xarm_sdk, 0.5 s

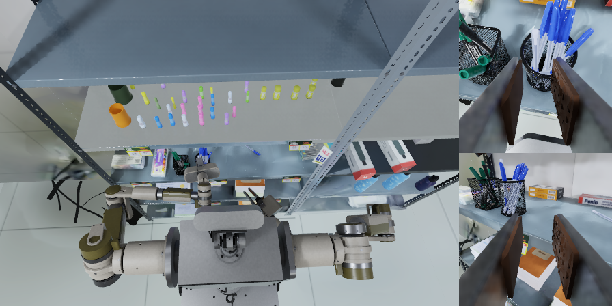R 341 -107 90, 81 58 -9, 58 -81 0, 22. L 464 123 167, 67 13 -73, 18 -98 -1, 21. Camera -111 4 1361, 47 -2 -88, -4 -100 0
right.set_servo_cartesian([341.4, -107.1, 89.7, -177.2, -84.9, 32.6])
right.set_gripper_position(228)
left.set_servo_cartesian([464.2, 122.9, 167.2, -178.9, -42.9, 9.4])
left.set_gripper_position(209)

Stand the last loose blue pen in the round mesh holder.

right.set_servo_cartesian([389.5, -124.8, 78.0, -173.6, -78.5, 24.0])
right.set_gripper_position(212)
left.set_servo_cartesian([456.4, 136.7, 155.1, -179.0, -49.4, 6.7])
left.set_gripper_position(212)
